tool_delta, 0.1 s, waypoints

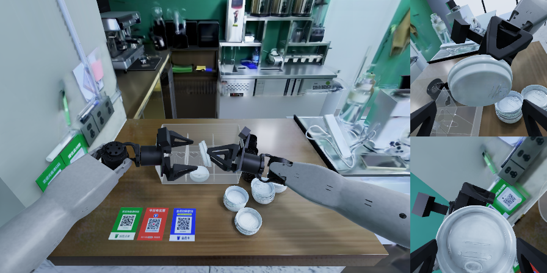R 16 396 466, -97 -18 16, -4 78 63, 80. L -41 394 459, 96 17 23, 16 33 -93, 89. Base. Camera 635, 0 58 81, 100 0 0

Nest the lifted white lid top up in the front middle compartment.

R501500505509509505495 L502499500504514500501 B500500500
